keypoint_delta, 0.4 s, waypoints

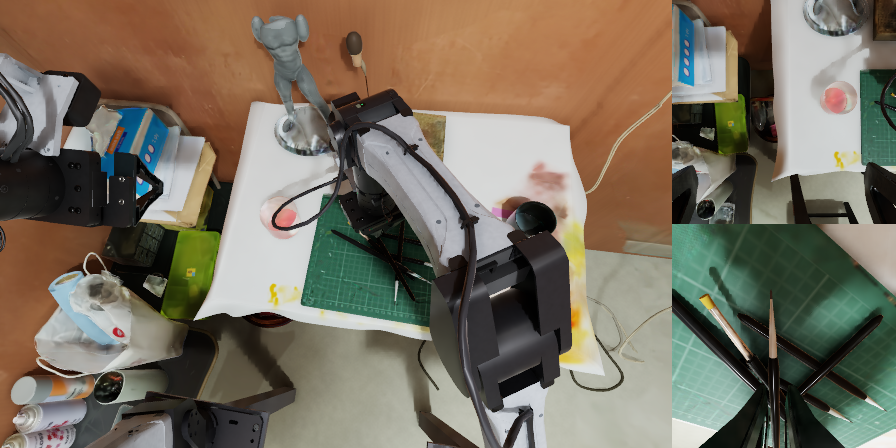R 30 582 218, 7 99 -15, 91 0 41, 13. L -275 337 188, 7 88 47, 99 0 -15, 98. Camera 638, -7 93 36, 100 8 0

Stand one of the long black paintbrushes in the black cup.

R502535495503500504495500500
